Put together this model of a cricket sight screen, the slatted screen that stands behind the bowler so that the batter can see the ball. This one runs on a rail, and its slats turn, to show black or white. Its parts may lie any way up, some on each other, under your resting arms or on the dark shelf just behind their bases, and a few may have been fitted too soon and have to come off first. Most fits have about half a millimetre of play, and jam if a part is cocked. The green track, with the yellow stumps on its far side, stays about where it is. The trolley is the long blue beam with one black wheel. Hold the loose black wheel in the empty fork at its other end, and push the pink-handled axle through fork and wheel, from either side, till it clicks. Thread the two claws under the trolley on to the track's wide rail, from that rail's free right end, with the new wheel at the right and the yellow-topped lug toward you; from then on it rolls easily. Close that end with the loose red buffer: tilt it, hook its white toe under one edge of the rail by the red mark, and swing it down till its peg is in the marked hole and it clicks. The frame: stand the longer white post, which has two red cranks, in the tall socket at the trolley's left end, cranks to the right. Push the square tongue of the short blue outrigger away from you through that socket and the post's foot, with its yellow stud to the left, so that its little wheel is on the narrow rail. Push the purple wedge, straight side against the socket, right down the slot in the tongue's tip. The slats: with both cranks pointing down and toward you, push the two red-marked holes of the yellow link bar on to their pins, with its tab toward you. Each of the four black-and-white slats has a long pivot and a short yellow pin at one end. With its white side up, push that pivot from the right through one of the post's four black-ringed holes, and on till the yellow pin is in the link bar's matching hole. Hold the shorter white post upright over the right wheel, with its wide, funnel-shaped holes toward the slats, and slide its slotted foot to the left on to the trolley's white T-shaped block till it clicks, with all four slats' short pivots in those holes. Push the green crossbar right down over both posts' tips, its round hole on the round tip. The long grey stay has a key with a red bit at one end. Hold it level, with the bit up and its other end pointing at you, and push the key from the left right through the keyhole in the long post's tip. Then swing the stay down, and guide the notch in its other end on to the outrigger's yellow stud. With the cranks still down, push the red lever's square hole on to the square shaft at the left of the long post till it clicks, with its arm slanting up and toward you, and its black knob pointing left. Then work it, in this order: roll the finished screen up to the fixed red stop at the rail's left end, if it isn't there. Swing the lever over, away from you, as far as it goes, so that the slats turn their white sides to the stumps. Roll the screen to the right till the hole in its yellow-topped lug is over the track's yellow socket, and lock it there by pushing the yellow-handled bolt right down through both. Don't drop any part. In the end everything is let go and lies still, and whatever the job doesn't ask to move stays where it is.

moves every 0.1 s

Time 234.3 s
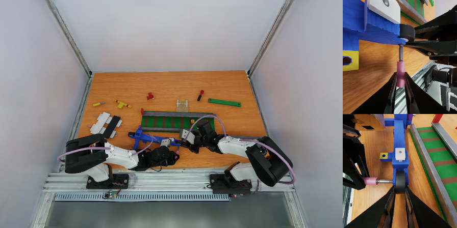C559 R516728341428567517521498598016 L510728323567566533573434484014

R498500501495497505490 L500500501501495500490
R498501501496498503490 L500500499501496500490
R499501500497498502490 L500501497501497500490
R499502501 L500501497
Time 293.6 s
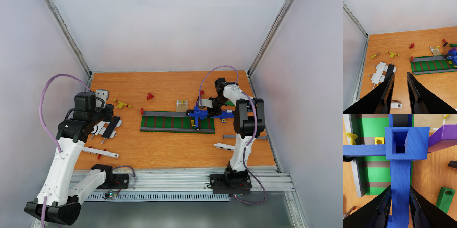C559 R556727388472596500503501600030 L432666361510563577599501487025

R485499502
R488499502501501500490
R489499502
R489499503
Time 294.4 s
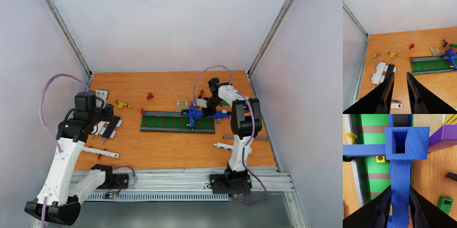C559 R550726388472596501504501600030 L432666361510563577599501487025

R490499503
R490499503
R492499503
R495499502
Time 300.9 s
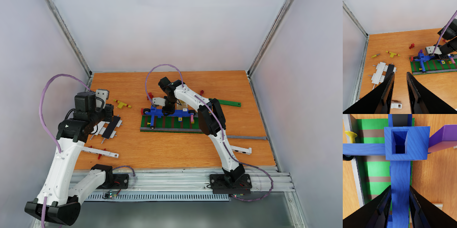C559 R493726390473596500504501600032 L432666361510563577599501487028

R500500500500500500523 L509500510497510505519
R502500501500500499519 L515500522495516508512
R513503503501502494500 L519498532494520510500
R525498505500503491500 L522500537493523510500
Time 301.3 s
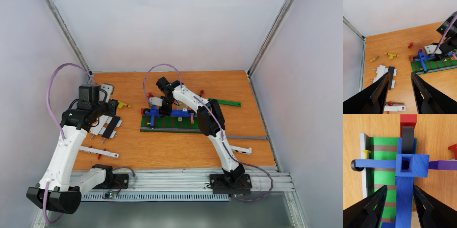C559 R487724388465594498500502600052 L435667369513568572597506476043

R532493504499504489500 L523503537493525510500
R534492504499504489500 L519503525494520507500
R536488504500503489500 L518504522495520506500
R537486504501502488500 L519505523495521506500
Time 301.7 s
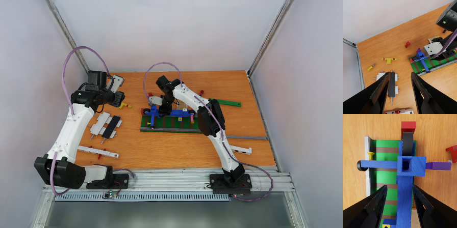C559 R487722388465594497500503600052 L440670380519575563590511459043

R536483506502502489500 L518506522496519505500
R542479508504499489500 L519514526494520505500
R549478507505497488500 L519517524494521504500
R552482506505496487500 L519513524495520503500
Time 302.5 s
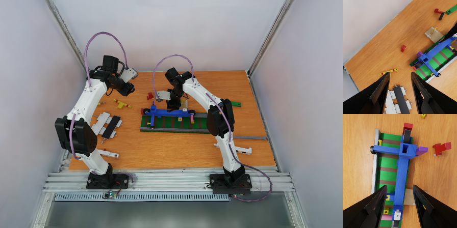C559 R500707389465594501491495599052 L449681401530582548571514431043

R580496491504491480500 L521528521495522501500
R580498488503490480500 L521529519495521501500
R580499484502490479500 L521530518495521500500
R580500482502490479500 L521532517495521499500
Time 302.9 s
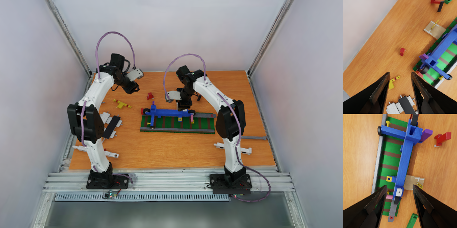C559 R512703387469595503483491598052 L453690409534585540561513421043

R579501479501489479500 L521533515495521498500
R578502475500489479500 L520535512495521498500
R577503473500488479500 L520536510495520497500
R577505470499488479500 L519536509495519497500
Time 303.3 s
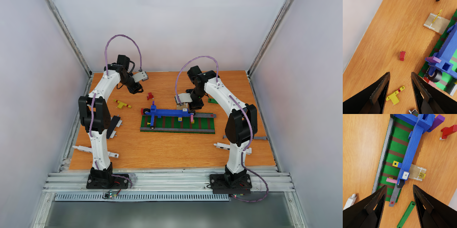C559 R525699383473596506473486595052 L457702417539586531547511412043

R564507476498491480500 L515523502496514497500
R562508474497491480500 L514520500496513497500
R563510470496491480500 L514518498496512496500
R570513463495490479500 L515520501496512496500
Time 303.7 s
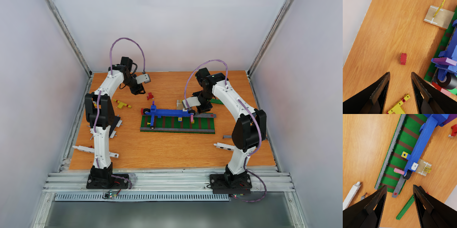C559 R536697377478597506462485591052 L459711422543587526537509407043

R572510460496490480500 L514524499495511496500
R571509459496490480500 L512523495494509496500
R566511458494490480500 L511517492494508496500
R555513465493492481500 L510507492496506496500
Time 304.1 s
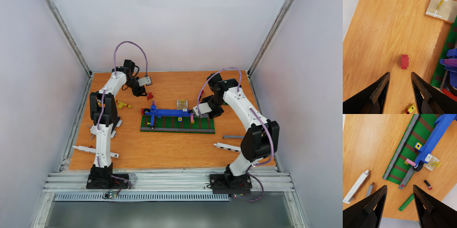C559 R548696369482598509454484587052 L461719423544587521531507405043

R551515467492493481500 L509500492497505496500
R547516467491494482500 L508498491496504497500
R547516466490495482500 L508498491496504497500
R545514468491497483500 L507498491496504497500
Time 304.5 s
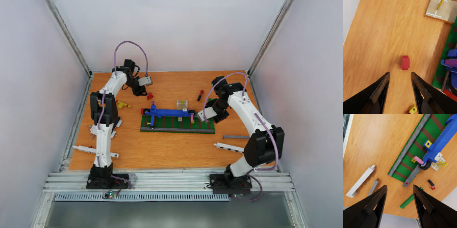C559 R553696364485598508448485584052 L461719424545587521530507405043

R543514471491497484500 L507500489496504497500
R539514474491498484500 L506502490496503497500
R537515475490499484500 L504502493497502498500
R536515475490499484500 L502502495
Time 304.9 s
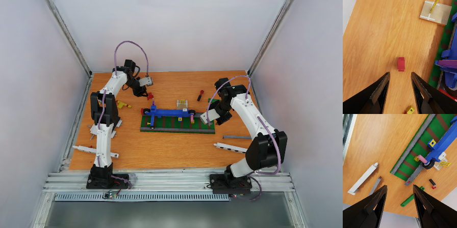C559 R556696362486599509446485583052 L463718422548586517527504404043

R536515473490500484500 L500502497
R537514472490500485500
R537514472490500485500
R535514475490500485500
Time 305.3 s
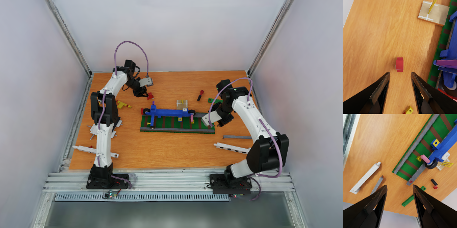C559 R557697360486599509445485582052 L463719421548586516527503404043

R533514477489501485500
R531514479489501485500
R531514479489501485500
R531514480490501485500
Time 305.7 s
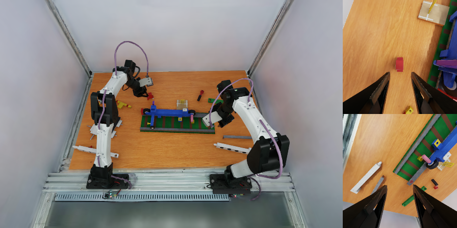C559 R558697359487599509444486582052 L463719421548586516527503404043

R531514480490501485500
R528512481490501486500
R522508486493501489500
R516504491495500491500
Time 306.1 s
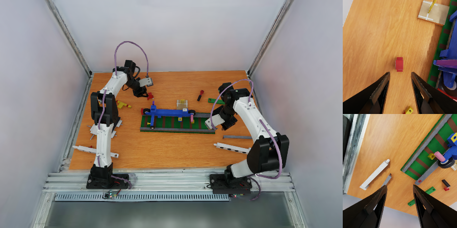C559 R563699355495600502444495583052 L463719421548586516527503404043

R511503495497500494500
R506502498499500496500
R502502501 L499499502
R500502502 L500499502
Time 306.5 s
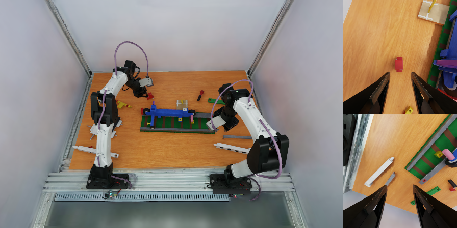C559 R566700354499600500444500583052 L463719421548586516527503404043

R499501502 L500499501
R498501502 L500499501
R498500502
R498500502
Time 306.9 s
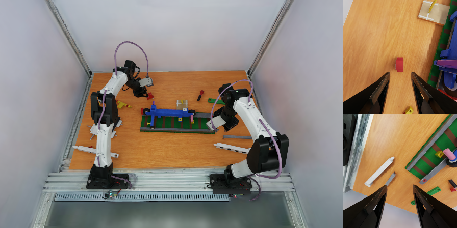C559 R566700354500600500444500583052 L463719421548586516527503404043

R498500502
R499500502
R499500502
hold
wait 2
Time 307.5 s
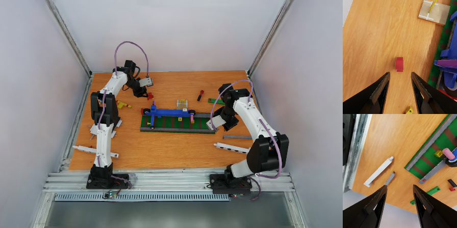C559 R566700355499600500444499583052 L463719421548586516527503404043

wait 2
L503503503501500500500
L506507505503501500500
L508511505
L509515504
L509514504
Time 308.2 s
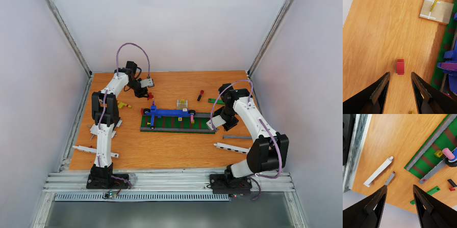C559 R566700355499600500444499583052 L464721422548586518526505404043

L508514505
L507517504
L506520502
L505520501
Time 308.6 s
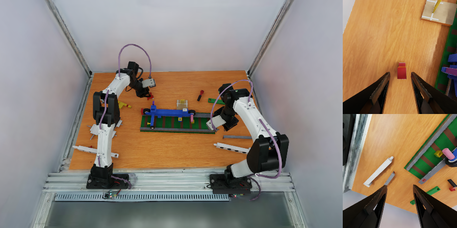C559 R566700355499600500444499583052 L466722423548585520526508404043

L504519500
L505518500
L504518499
L504516499
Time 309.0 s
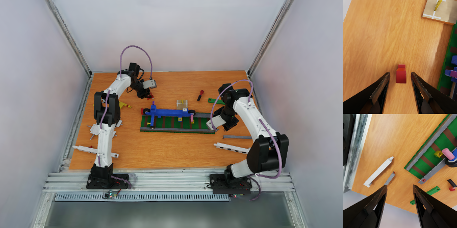C559 R566700355499600500444499583052 L467724424548585520526508404043

L503514499
L502512500
L501511500
L501511499
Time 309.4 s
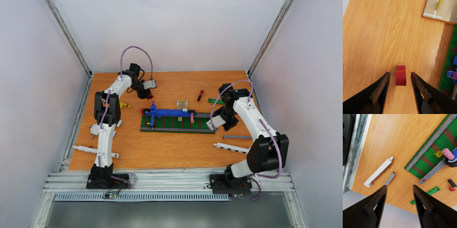C559 R566700355499600500444499583052 L468726424548586519526507404043

L501510499
L501506499
hold
hold
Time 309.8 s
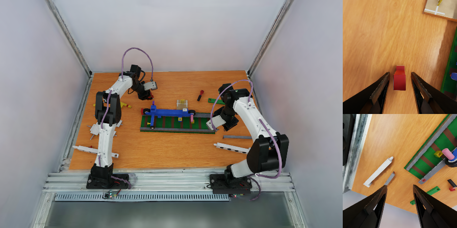C559 R566700355499600500444499583052 L468728423548586518526506404043

hold
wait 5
L499499500499500500466
L499499500500500500466
L499498500500500500477
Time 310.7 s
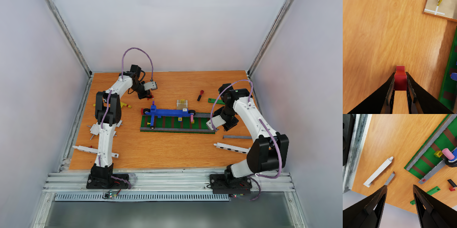C559 R566700355499600500444499583052 L468728423548586518526506404018

L500498500500500500492
L500499500500500500492
L499499501500500500492
L499499500
L500498500
L500499500
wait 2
L499491497498501500490
L498482493497501501490
L495469488497503501490
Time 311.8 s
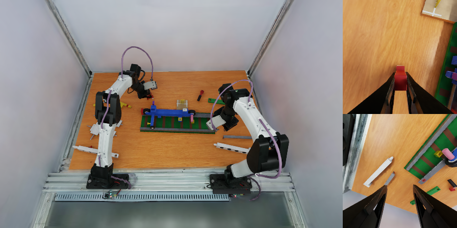C559 R566700355499600500444499583052 L468727422548586517526504404017

L491459484498505501490
L495446476501511502490
L501430471505516501490
L511423469510522500490
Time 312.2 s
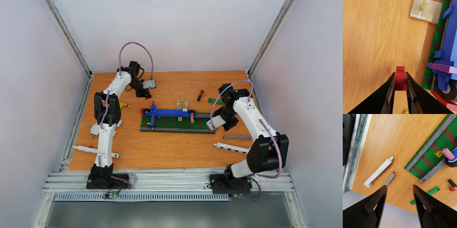C559 R566700355499600500444499583052 L467718417546588510518501402018

L517422469512526500490
L527435467512529499490
L533451464510530499490
L534465461508531499490
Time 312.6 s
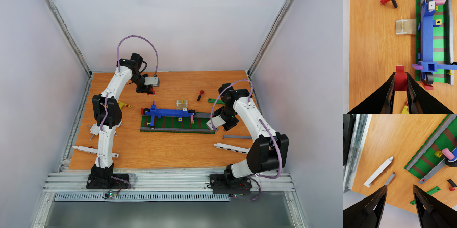C559 R566700355499600500444499583052 L473703412547588509497511401018

L534469461508530499490
L536468464509530497490
L538469464509529496490
L528472472508522496490
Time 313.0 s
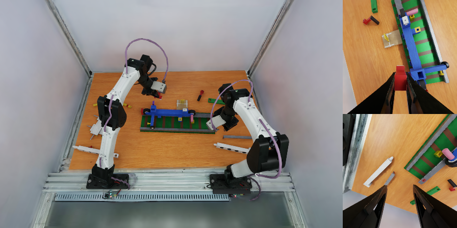C559 R566700355499600500444499583052 L485700401546589498467515407018

L529476472507521496490
L529479471506521495490
L527478474506519495490
L532481471505519495490
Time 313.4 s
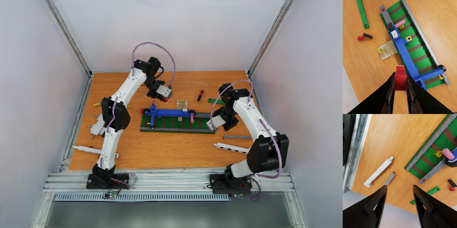C559 R566700355499600500444499583052 L493699394546589493451518415018

L534484469504519494490
L533488469503519495490
L534493466502518495490
L534498464500517496490
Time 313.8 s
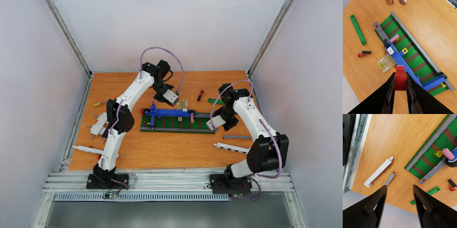C559 R566700355499600500444499583052 L503698386545588487437521425018

L534502463499516496490
L525501472499512496490
L524506472498511496490
L524509472498510497490
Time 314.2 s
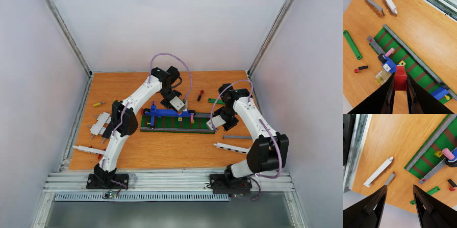C559 R566700355499600500444499583052 L511701378543588481429520433018

L527513467497511497490
L524506473498509497490
L523509471497508497490
L521512471496507498490
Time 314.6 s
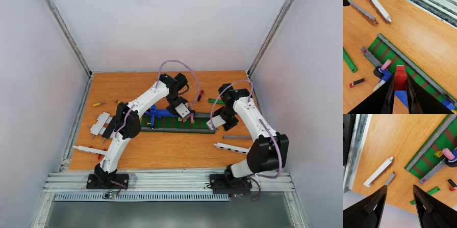C559 R566700355499600500444499583052 L518706369540588475423517439018

L521520467494506499490
L517515472495505499490
L517517469494504499490
L515519469493503500490
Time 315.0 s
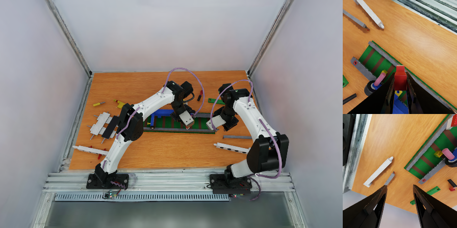C559 R566700355499600500444499583052 L522712361536588470419513443018

L513523466492502502490
L511515473494502501490
L511515475494501500490
L508516479494501500490
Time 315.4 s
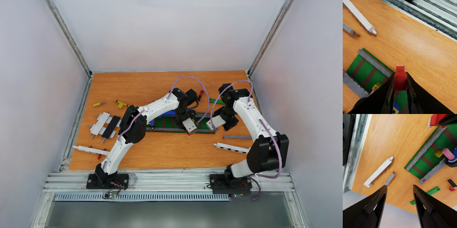C559 R566700355499600500444499583052 L525718354532588466417509445018

L505519479493500501490
L504515482494500501490
L504515485495500500490
L502515489495500500490
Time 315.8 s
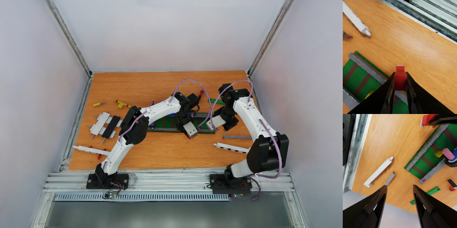C559 R566700355499600500444499583052 L526721351530588464417506445018

L501516490495500500490
L501513491495500500490
L501514491495500500490
L500515491495500500490
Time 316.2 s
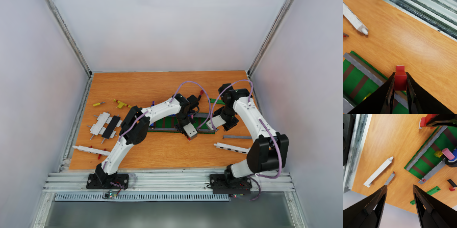C559 R566700355499600500444499583052 L526724350530588464417506445018

L500513491495500500490
L500513491495500500490
L500512491495500500490
L500511491495500500490
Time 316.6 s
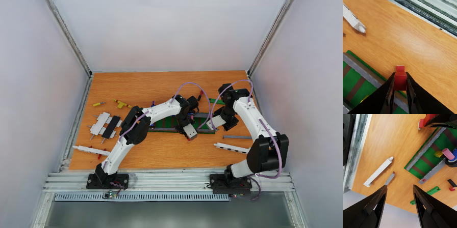C559 R566700355499600500444499583052 L526726350530588463417506445018

L500509491495500500490
L500507491495500500490
L500506491495500500490
L499506491495500500490
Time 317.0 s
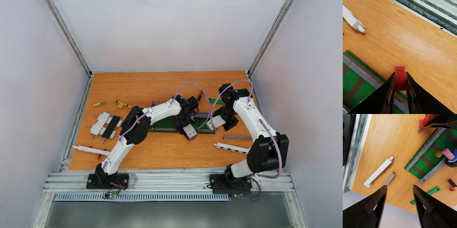C559 R566700355499600500444499583052 L526727350530588463417505445018

L500506491495500500490
L499506491496500500490
L500504494497500500490
L500501496
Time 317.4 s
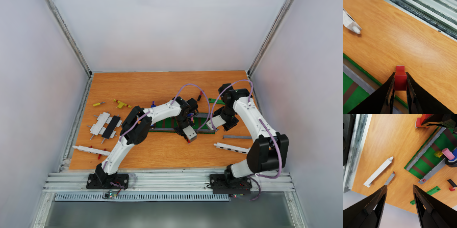C559 R566700355499600500444499583052 L525729348530586460417503445018

hold
hold
hold
hold
R500500500500500500495 L500499501500500500521
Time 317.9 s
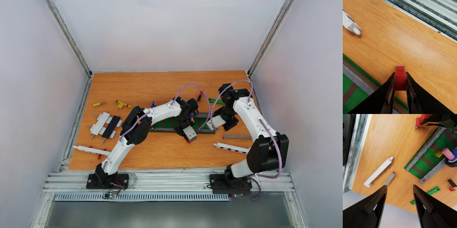C559 R566700355499600500444499583052 L526729348530586459417503445018

R500500500500500500495 L500499501500500500521
L500499501500500500519
hold
hold
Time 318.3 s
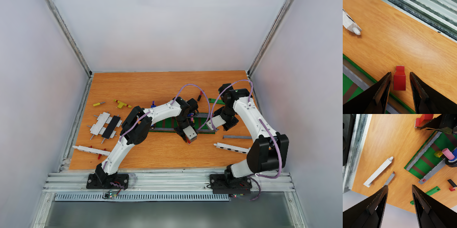C559 R566700355499600500444499583048 L526729348530586459417503445038

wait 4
L494491504500500501500
L488483507499500502500
L488476513500498502500
L489471518501496501500
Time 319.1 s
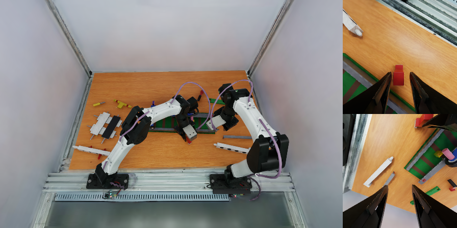C559 R566700355499600500444499583048 L525725348529586459417502445038

L488477521501491504500
L486483521501486506500
L484489521501481510500
L482491522501477512500
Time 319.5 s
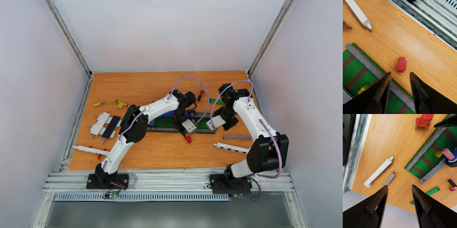C559 R566700355499600500444499583048 L523721353531587460422499437038

L480489526502474513500
L480487529503472512500
L479484530505470511500
L480481530506470511500
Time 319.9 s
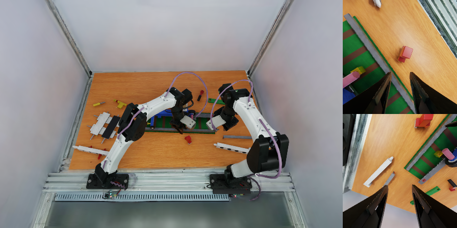C559 R566700355499600500444499583048 L518722358528589465440488421038

L480478529506470510500
L480478529506470509500
L479480529506469509500
L478480530507469508500
